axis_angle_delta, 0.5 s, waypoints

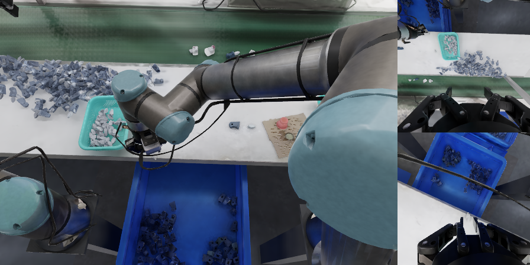R 228 152 47, 0 0 -100, -42 91 1, 30. L 368 455 425, 47 2 -88, -2 100 1, 88. Camera -118 -16 750, 51 3 -86, 4 -100 -1

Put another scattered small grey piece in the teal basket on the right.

right position: -0.2 0.3 -3.1; rotation: 0.02 -0.02 1.00 1.0; gripper: 3.0
left gripper: 8.8
